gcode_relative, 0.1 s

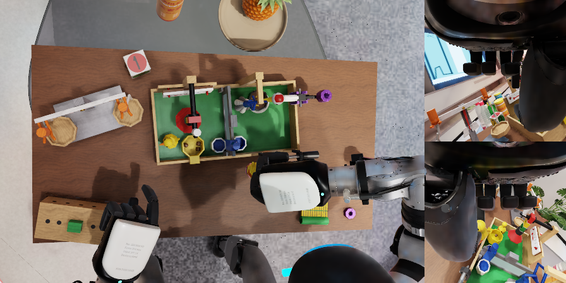R 222 -43 322, 22 27 -94, 36 -92 -18, 17, tips -30 -79 203, -27 -113 212, -11 -72 124, 12 -75 124, 33 -86 130. L 180 195 316, 68 -12 -72, 60 -47 64, 32, tips 4 77 200, 4 127 207, 10 76 122, 32 81 120, 54 87 122. Camera 314 189 1016, -4 -18 -98, 3 -98 18

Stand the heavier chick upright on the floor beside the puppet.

T1 G91 G1 X12.5 Y-0.1 Z2.6 A-2.1 B-0.9 C0.2 S7.0
T2 G91 G1 X0.0 Y0.0 Z0.0 A0.0 B0.0 C0.0 S30.3
